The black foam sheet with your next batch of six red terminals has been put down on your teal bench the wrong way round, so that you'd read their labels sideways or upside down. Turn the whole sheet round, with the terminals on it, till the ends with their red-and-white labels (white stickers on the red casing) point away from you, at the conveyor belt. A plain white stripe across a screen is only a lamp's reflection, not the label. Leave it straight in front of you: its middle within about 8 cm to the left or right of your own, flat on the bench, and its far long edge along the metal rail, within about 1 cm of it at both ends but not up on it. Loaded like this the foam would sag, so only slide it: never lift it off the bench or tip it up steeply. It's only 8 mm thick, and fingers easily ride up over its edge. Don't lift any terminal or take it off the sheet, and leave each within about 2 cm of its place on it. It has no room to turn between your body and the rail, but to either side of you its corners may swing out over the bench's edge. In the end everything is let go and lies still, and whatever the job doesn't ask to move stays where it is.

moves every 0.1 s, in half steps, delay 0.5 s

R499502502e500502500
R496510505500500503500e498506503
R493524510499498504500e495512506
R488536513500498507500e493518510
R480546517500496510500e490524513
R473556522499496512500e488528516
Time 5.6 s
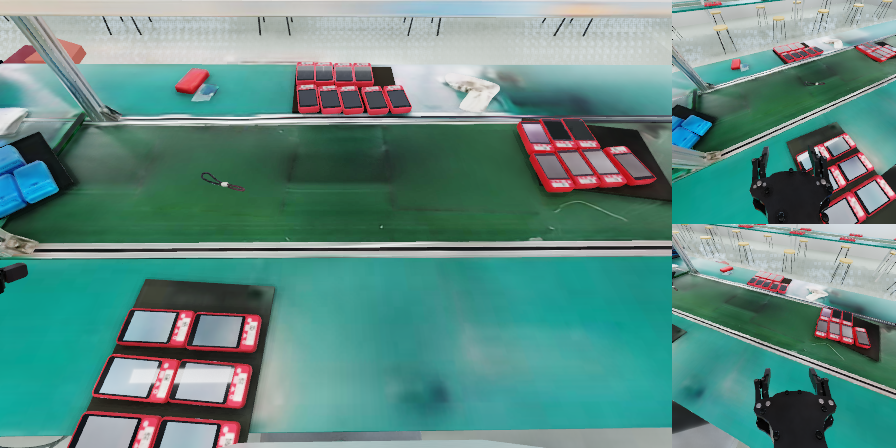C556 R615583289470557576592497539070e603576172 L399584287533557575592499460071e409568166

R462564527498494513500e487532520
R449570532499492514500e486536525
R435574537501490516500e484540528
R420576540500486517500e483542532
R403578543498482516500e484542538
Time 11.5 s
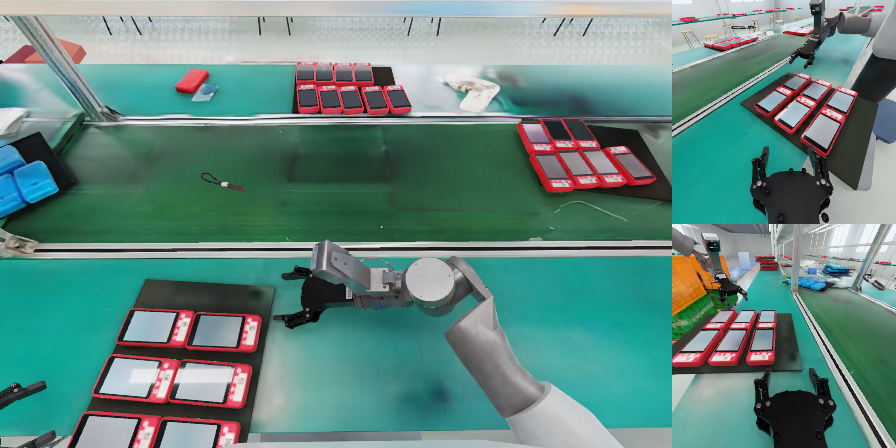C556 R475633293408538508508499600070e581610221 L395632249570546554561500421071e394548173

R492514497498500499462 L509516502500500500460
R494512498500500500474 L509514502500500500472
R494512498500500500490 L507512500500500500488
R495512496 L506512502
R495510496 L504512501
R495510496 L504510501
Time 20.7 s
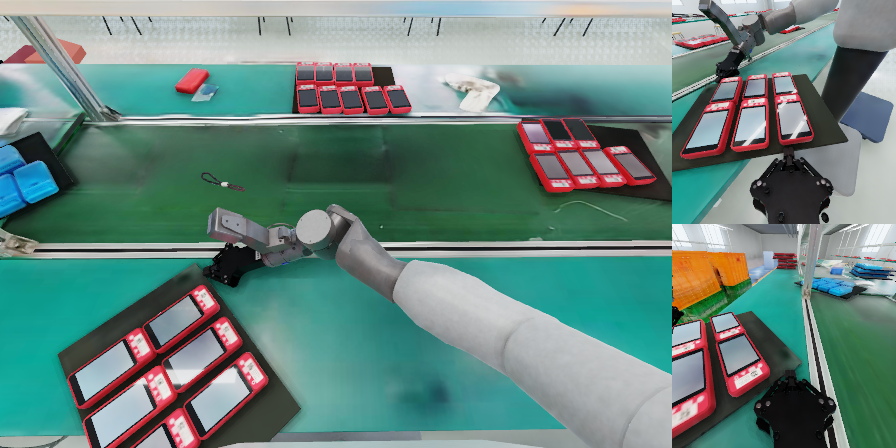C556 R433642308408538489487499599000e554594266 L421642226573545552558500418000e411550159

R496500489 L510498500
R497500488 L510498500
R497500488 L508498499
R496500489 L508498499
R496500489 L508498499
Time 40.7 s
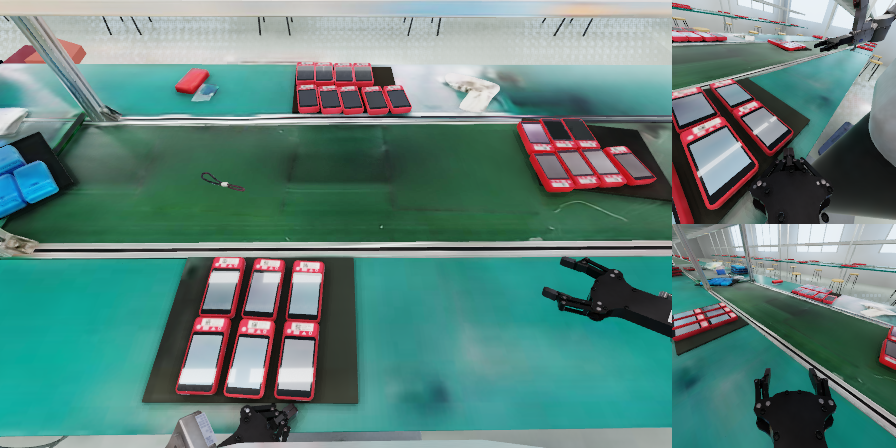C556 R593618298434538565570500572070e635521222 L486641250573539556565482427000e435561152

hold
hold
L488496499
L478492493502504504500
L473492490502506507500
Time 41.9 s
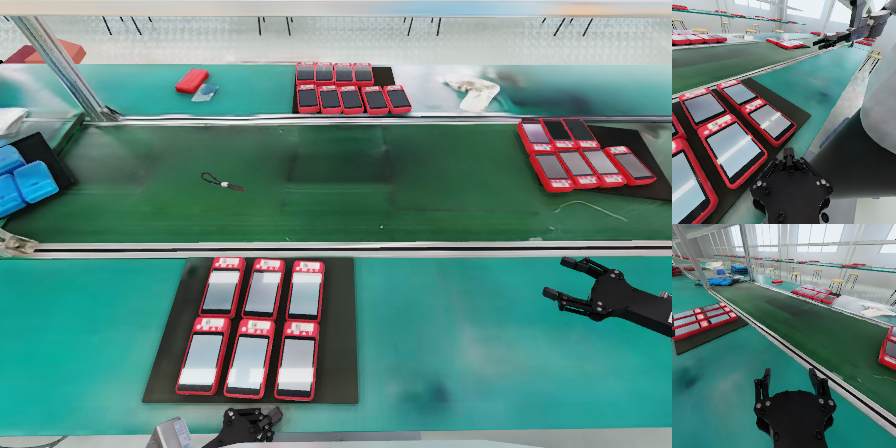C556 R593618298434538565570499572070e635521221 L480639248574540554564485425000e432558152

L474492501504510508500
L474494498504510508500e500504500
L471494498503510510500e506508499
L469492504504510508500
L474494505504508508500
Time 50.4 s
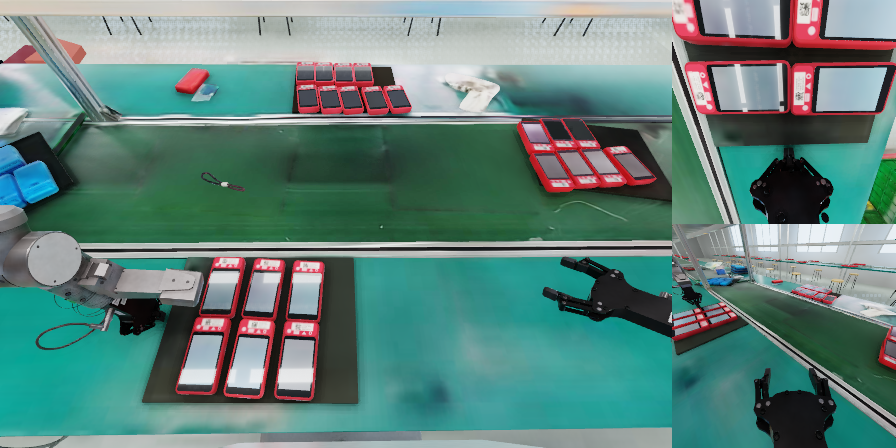C556 R593618298434538565570499572070e635521221 L420643285508600501501501400000e376540222

L510500490
L511500488
L514502485
L515502484
L516502482
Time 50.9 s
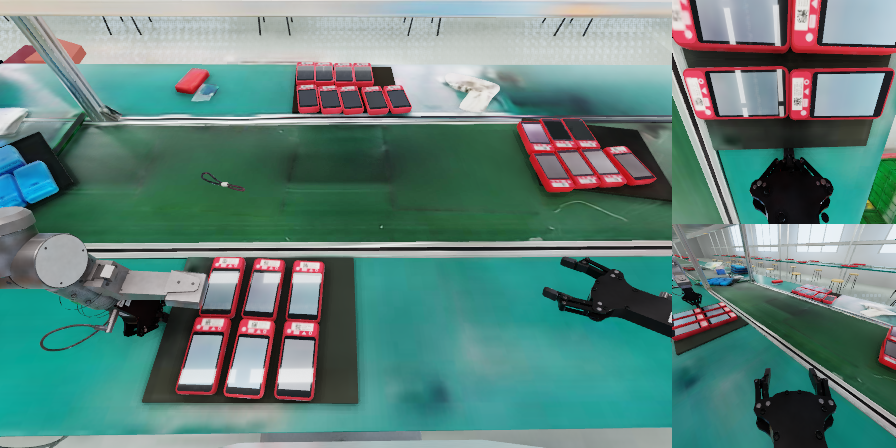C556 R593618298434538565570499572070e635521221 L421643285507600501501501400000e376540224

L518502479
L520502477
L521502476495502496500
L521502478495502496500
L520504480495502496500
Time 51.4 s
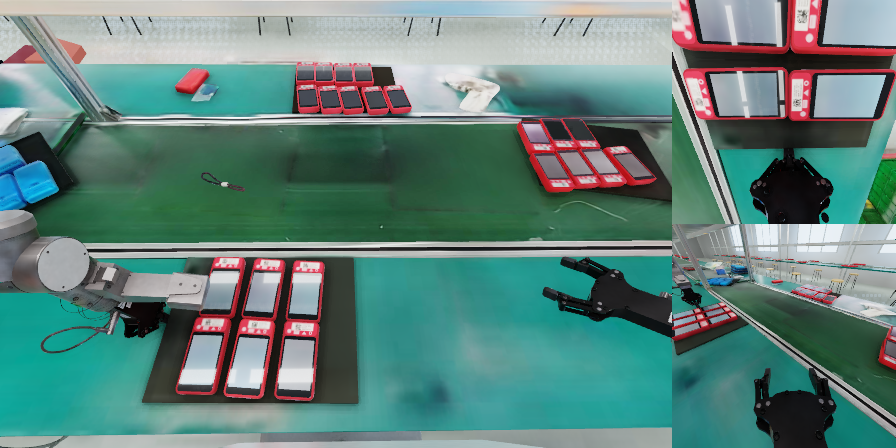C556 R593618298434538565570499572070e635521221 L421643285506600502501502400000e376540223

L522504481495504496500
L524502481495504496500
L526502482496504495500
L527502480495504494500
L526502482495504494500
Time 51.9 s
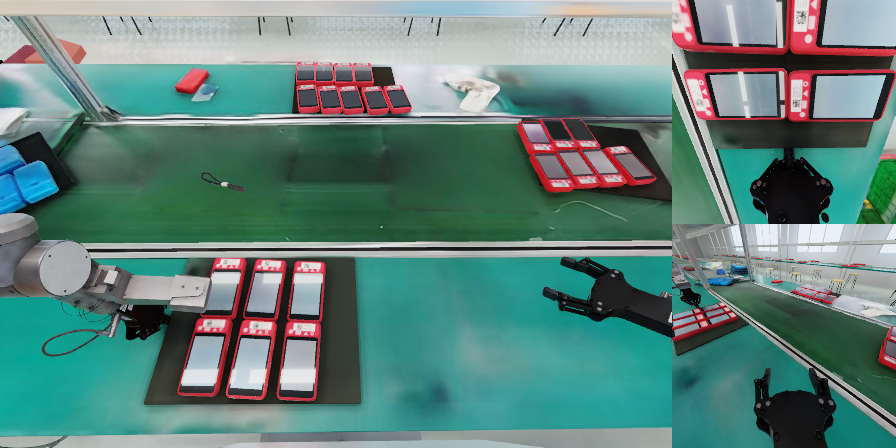C556 R593618298434538565570499572070e635521221 L422643284505600503502503400000e376540223

L526502482495504496500
L526502482495504496500
L526502482496504495500
L526502482496504495500
L526502482496504495500
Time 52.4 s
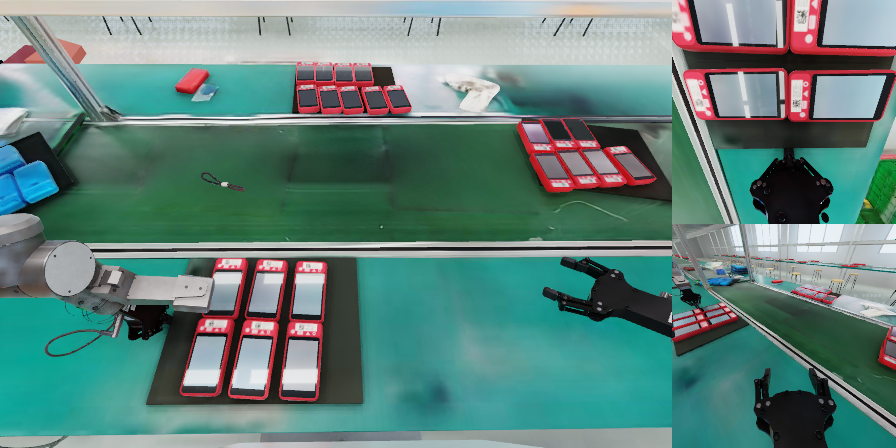C556 R593618298434538565570499572070e635521221 L423643284505600503502502400000e376540224

L526502482495504494500
L527502480495504494500
L526502482496504495500
L526502482495504496500
L529502482495504496500e502490514
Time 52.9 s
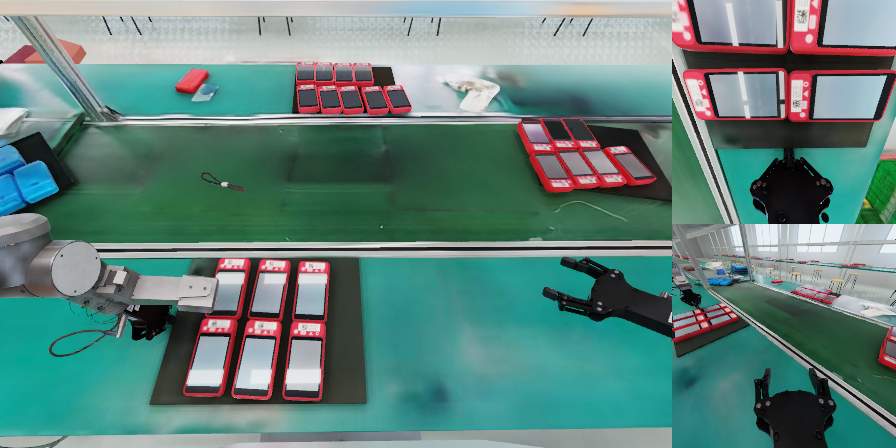C556 R593618298434538565570499572070e635521221 L424643284505600503502503400000e376540225

L529502482495504494500
L529502482496506492500
L532502481496506492500
L529502482496504495500
L530502480496504495500
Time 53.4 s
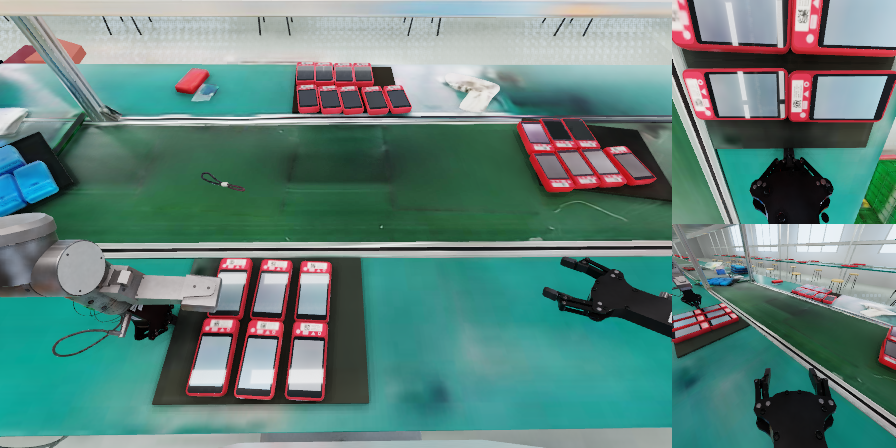C556 R593618298434538565570499572070e635521221 L425643284504600502503502400000e376539227

L528502479496506495500
L527502480495506494500
L527502480494504495500e502492514
L527502480494504495500
L524502481496504495500
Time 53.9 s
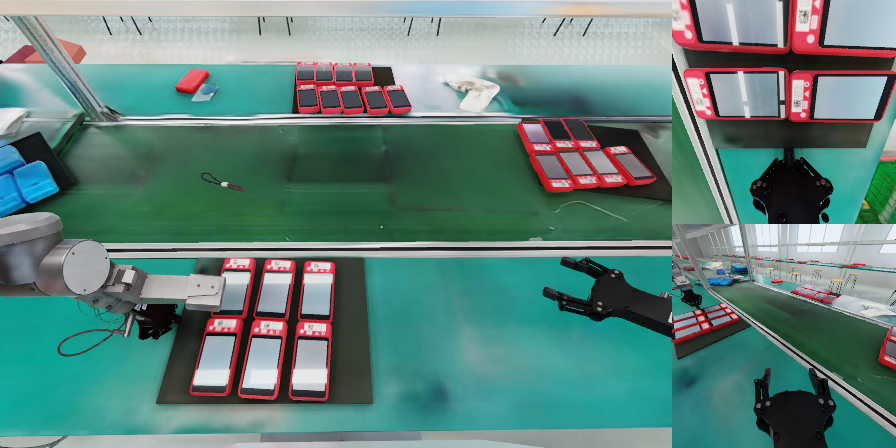C556 R593618298434538565570499572070e635521221 L427643284505600503503503400000e376538229

L524502481496504495500
L524502481496504495500
L527502480495504494500
L527502480495504494500
L524502481495504494500
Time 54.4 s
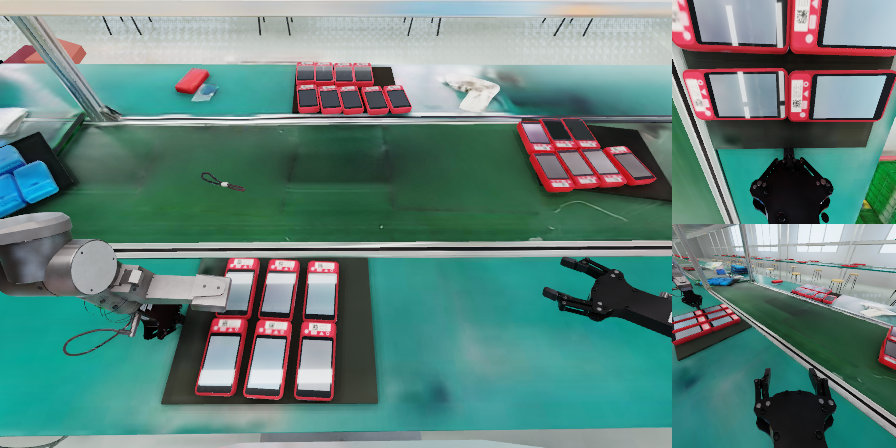C556 R593618298434538565570499572070e635521221 L429643284505600502502502400000e377537231

L522502481496504495500
L522502481496504495500
L522502481496504495500
L522502481495504494500
L522502481495504494500
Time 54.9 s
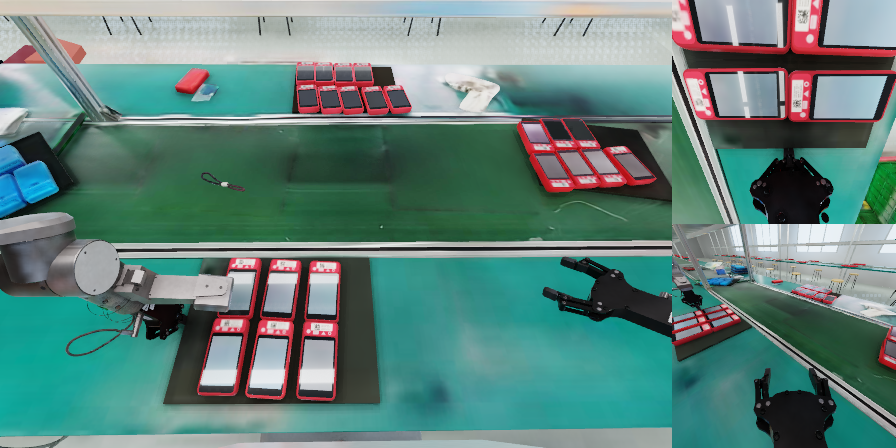C556 R593618298434538565570499572070e635521221 L430643284505600503502502400000e377537232

L522502481495506494500
L520502480496506495500
L520502480496504495500
L522502481495504494500
L520502480495504494500
L520502480495504494500
L523502480496504495500
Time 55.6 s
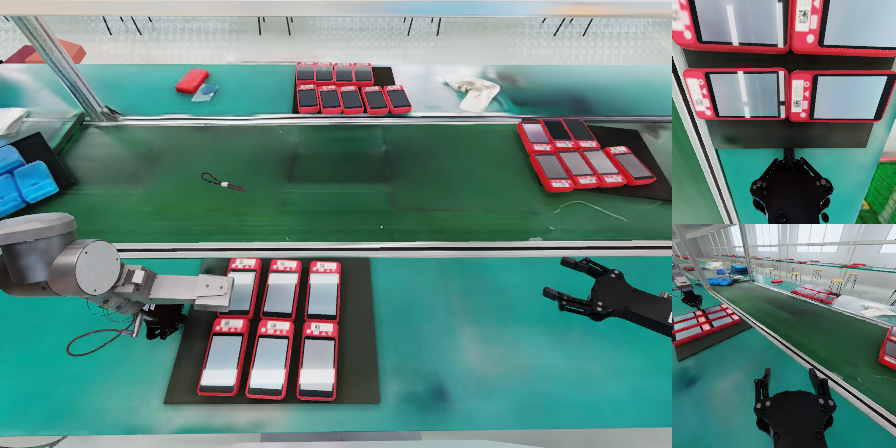C556 R593618298434538565570499572070e635521221 L430643284505600503502502400000e377537232

L527502478496504495500
L528502476495504494500
L531502476495506494500
L532502477495506494500
L532502477495506494500
L532502477495504494500
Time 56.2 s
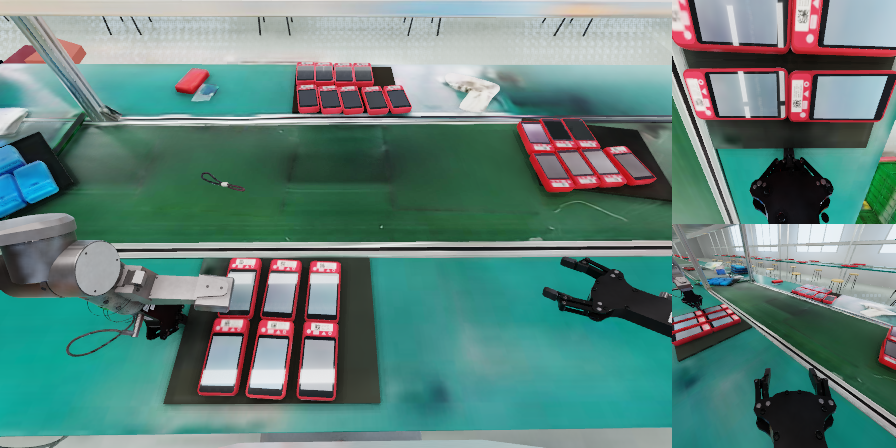C556 R593618298434538565570499572070e635521221 L430643284505600503502503400000e377537232

L531502476495504494500
L531502476493506492500
L531502476493506492500e504488518
L531502476494504495500e506488519
L530502477494506495500
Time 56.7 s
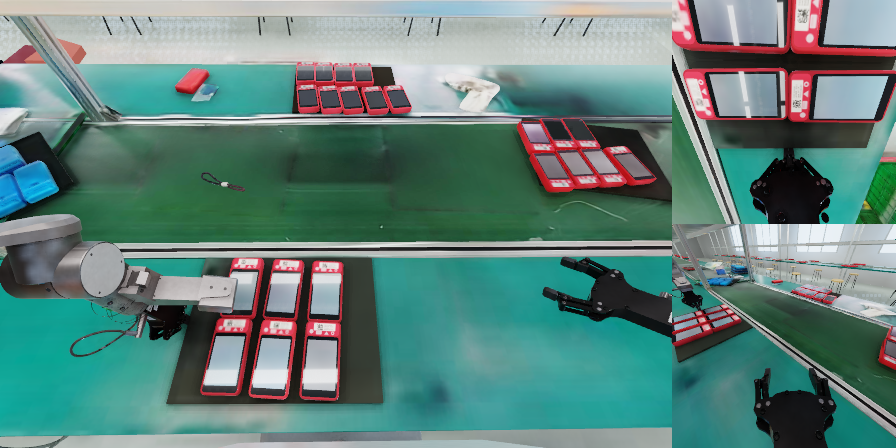C556 R593618298434538565570499572070e635521221 L431643284504600503502503400000e377536233

L530502477495506494500
L530502477495504494500
L531502478495504494500
L532502477495506494500
L532502477495506494500
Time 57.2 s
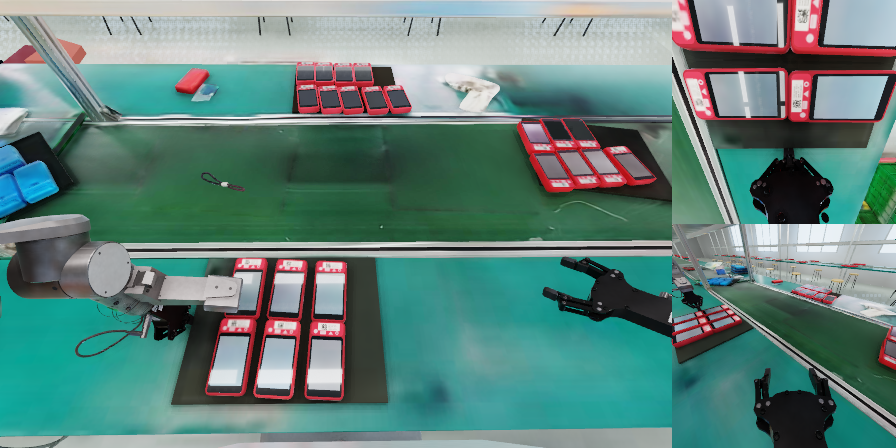C556 R593618298434538565570499572070e635521221 L433643284504600503502503400000e378535236

L532502477495504494500
L532502477493504492500
L532502477495506494500
L530502477495506494500
L530502477495504494500
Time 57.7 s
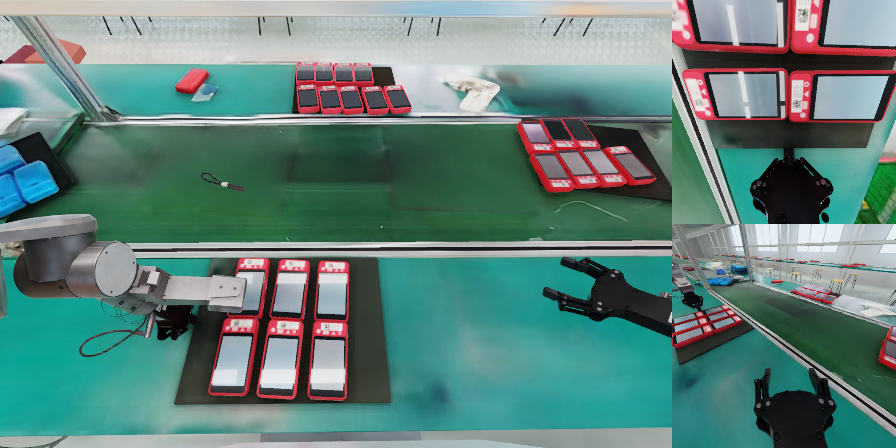C556 R593618298434538565570499572070e635521221 L434643284504600503502503400000e378535238

L532502477495504494500
L532502477495506494500
L532502477496506492500
L532502477494506491500
L532502477493506492500e506492515
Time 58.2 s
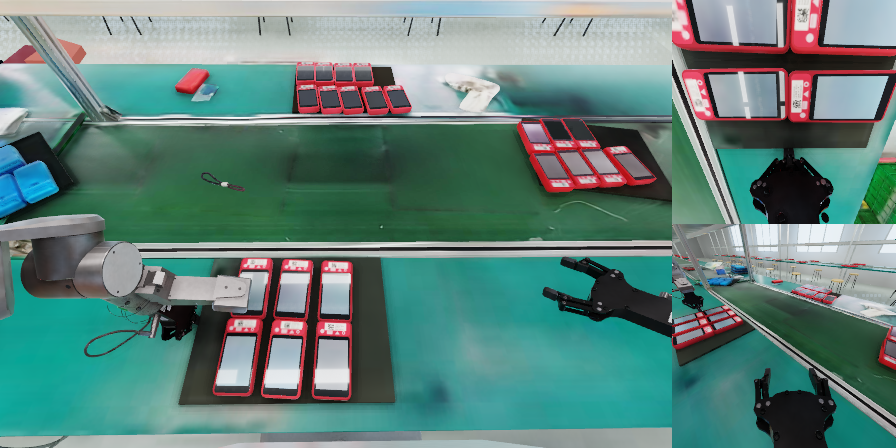C556 R593618298434538565570499572070e635521221 L436643284504600503503503400000e379534240

L532502477495504494500e507490518
L528502479495504494500
L527502478495506494500
L530502477495506494500
L530502477495504494500
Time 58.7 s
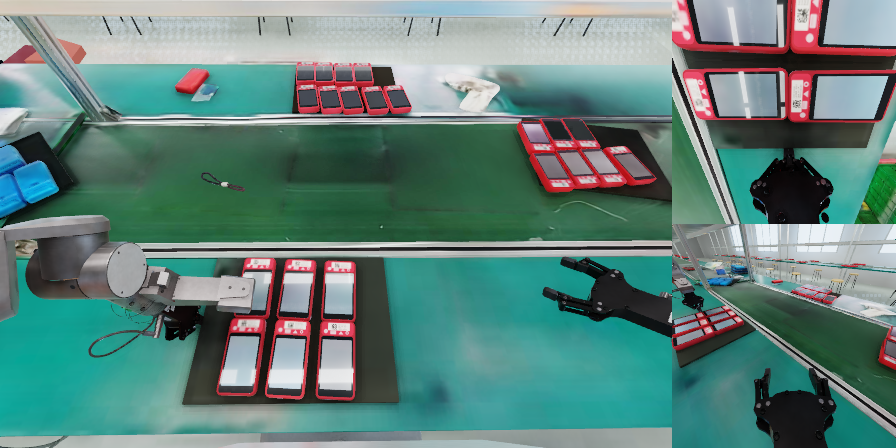C556 R593618298434538565570499572070e635521221 L438643284504600503502503400000e379534241

L531502478495504494500
L533502480495506494500
L533502480495506494500
L531502478495506494500
L531502478495504494500
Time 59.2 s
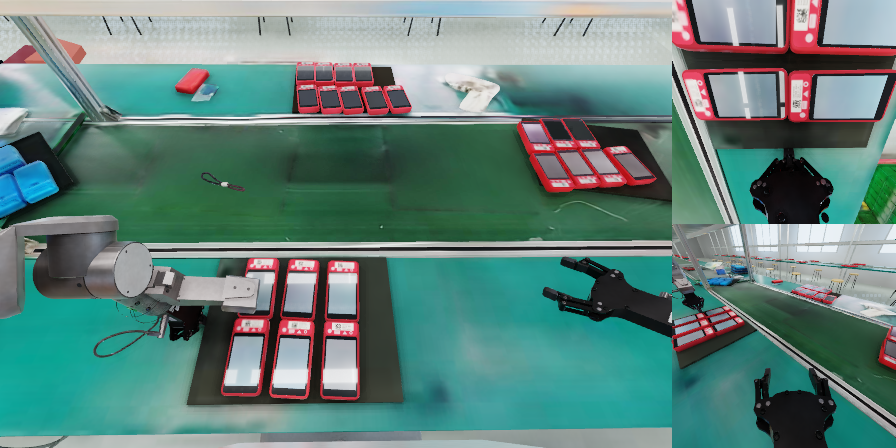C556 R593618298434538565570499572070e635521221 L439643284504600503503503400000e380533244

L531502478496504492500
L532502477496506492500
L532502477495506494500
L534502478495506494500
L534502478495504494500
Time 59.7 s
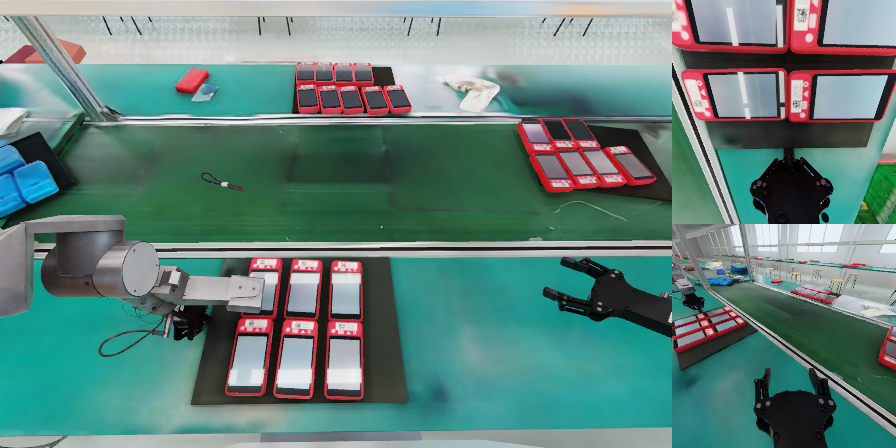C556 R593618298434538565570499572070e635521221 L441643284504600503502503400000e381533246

L531502478496504492500
L531502478496506492500
L531502478495506494500e506494515
L534502478495506494500e508494516
L526502479495506494500
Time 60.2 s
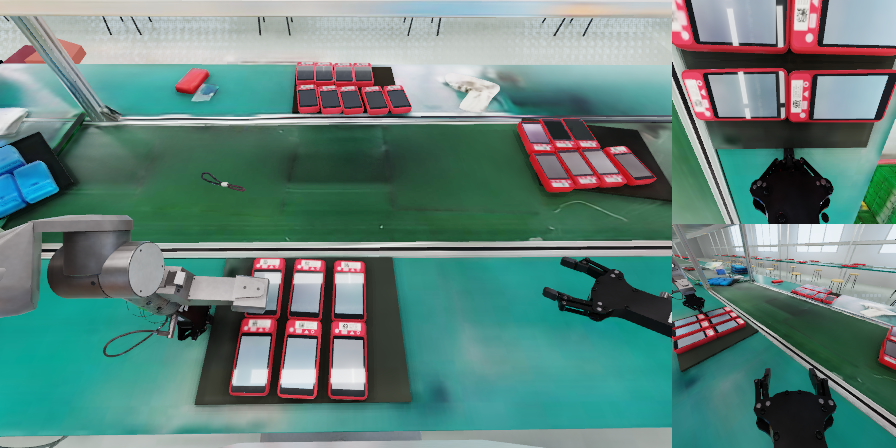C556 R593618298434538565570499572070e635521221 L442643284504600503503503400000e382533248

L517502480493504492500
L513500482493504492500
L509500484495504494500
L505502486496502495500
L503502490
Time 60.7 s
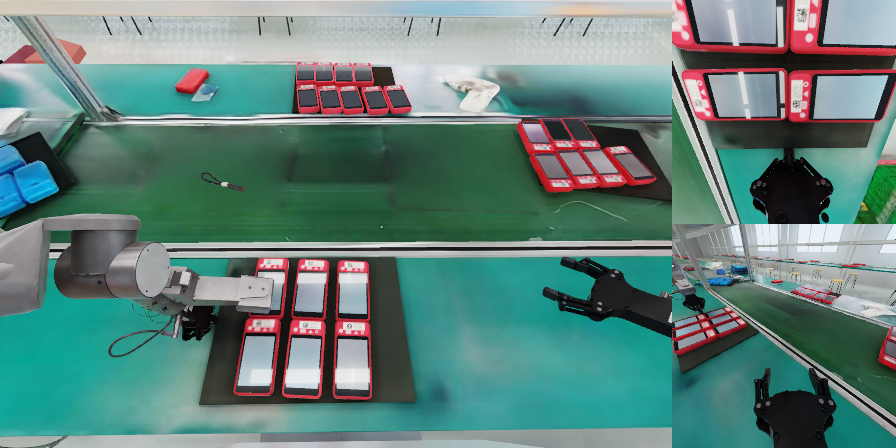C556 R593618298434538565570499572070e635521221 L444643284504600503502503400000e383532250

L500500493
L498500496
L496500499
L496500502
L494498505
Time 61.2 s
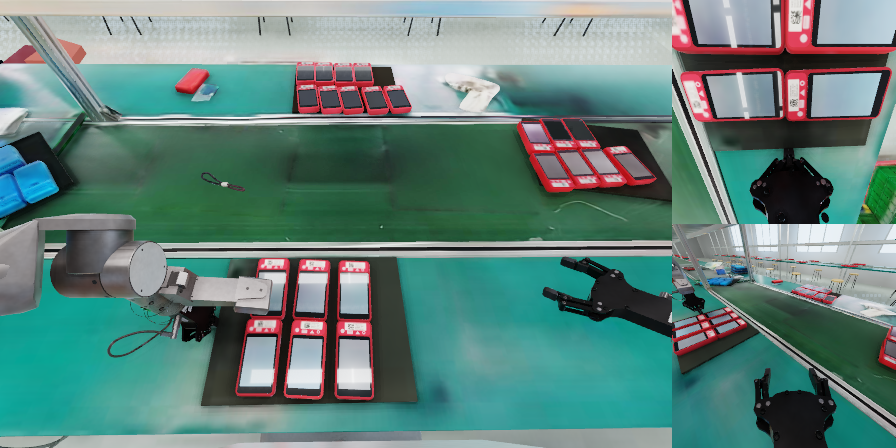C556 R593618298434538565570499572070e635521221 L445643283507600501501501400000e382532249

L494498505
L494498505
L494498505
L496500502
L499500502
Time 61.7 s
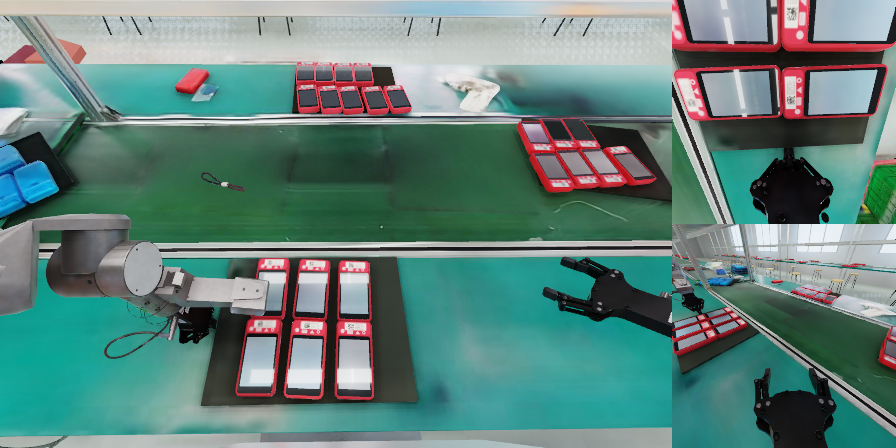C556 R593618298434538565570499572070e635521221 L444643282508600500500500400000e382532248

hold
hold
hold
L493490502500500500514
L484482501500500500509
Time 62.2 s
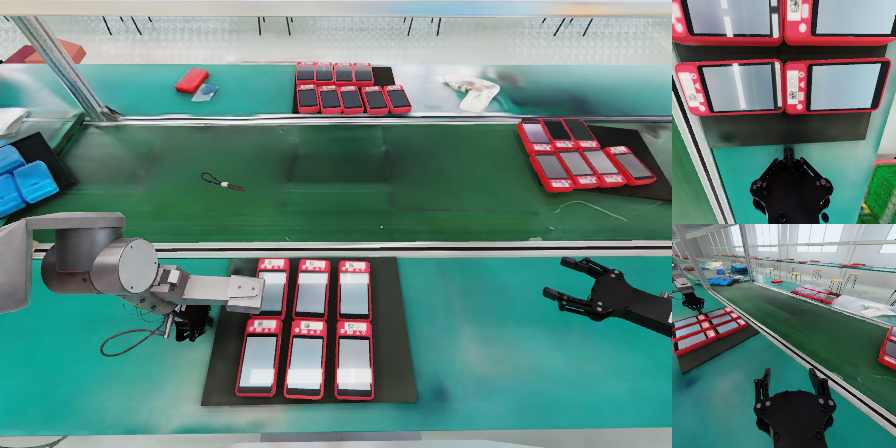C556 R593618298434538565570499572070e635521221 L442643283508600500500500400000e381532246

L482478501502498494526
L486476499502494487519
L484476501502492484513
L486476502501492486500
L488476503501494486525
L485476504501494486525
L484476505502494484517
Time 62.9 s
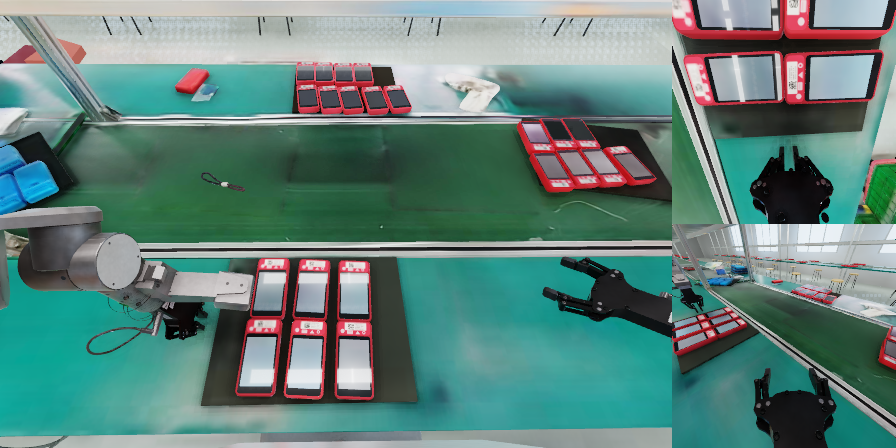C556 R593618298434538565570499572070e635521221 L439640283510599500501500400020e379532239

L482474507504494485500
L484474508502494487500
L485474506502494487518
L481474506504494485518
L481474506504494485512e509510462
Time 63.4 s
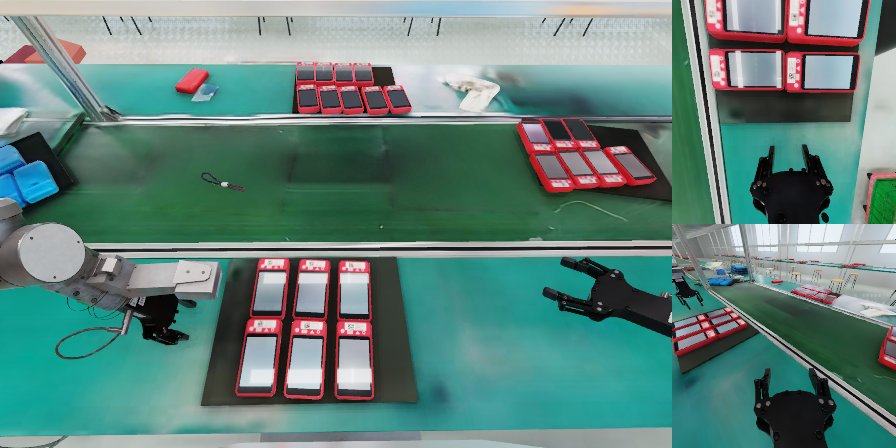C556 R593618298434538565570499572070e635521221 L435634282523597500505499400050e376542220

L479476504502494487500e507498470
L479480502501496488500
L487488500500496493500
L494496501
hold
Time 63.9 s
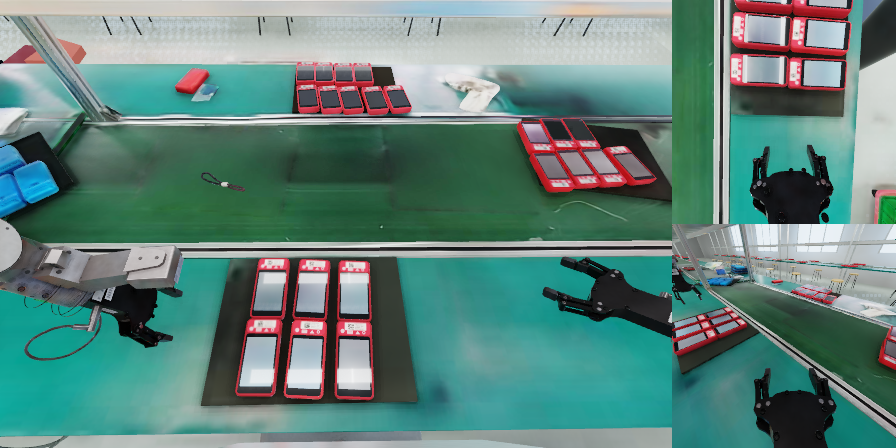C556 R593618298434538565570499572070e635521221 L432628283535594503509500400069e378552206

hold
hold
hold
hold
hold
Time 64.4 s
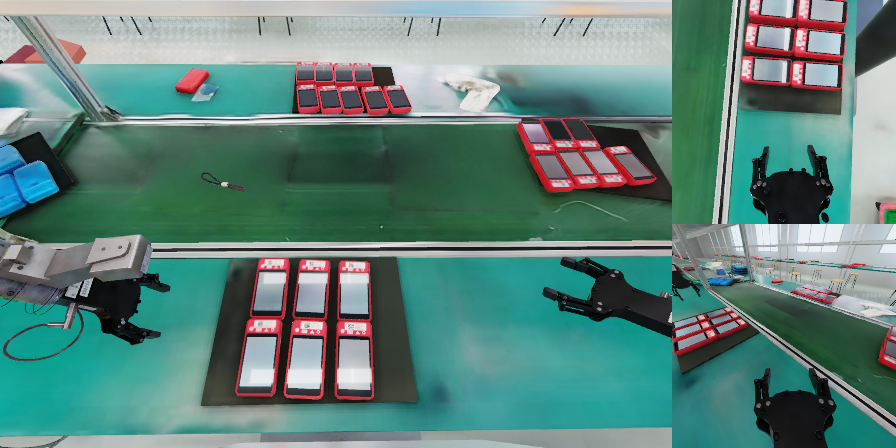C556 R593618298434538565570499572070e635521221 L428625283541591505511500401070e379553202

hold
hold
hold
hold
hold
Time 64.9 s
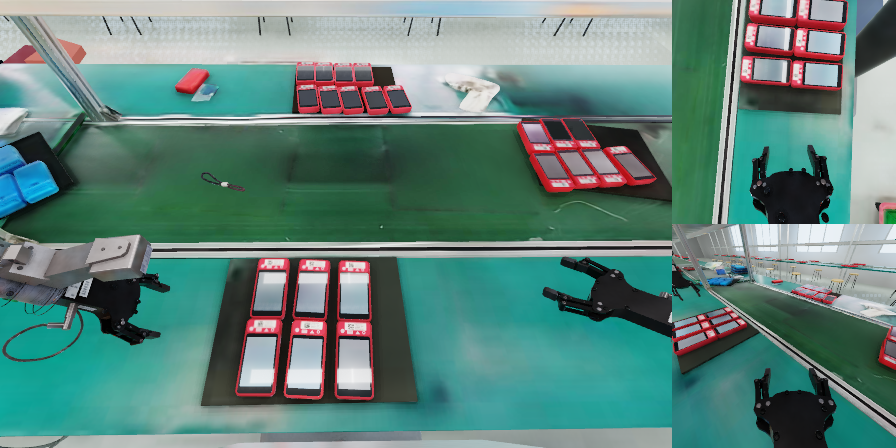C556 R593618298434538565570499572070e635521221 L428625283541591505512500401070e379553202

hold
hold
hold
hold
hold
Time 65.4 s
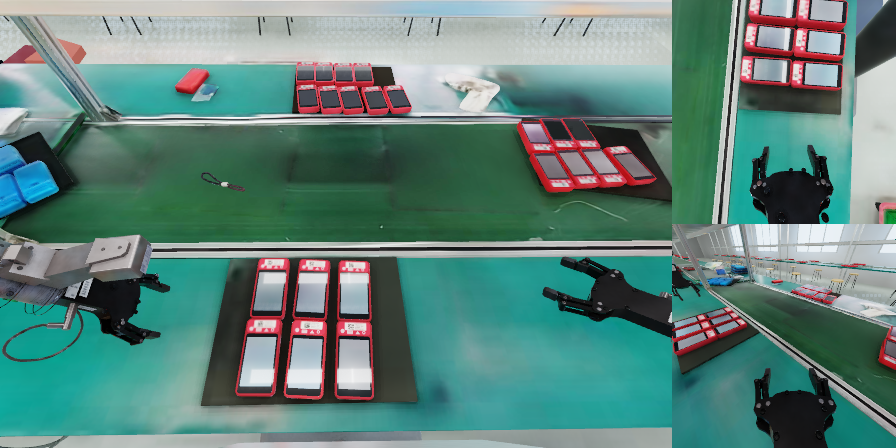C556 R593618298434538565570499572070e635521221 L428625283541591505512500401070e379553202

done
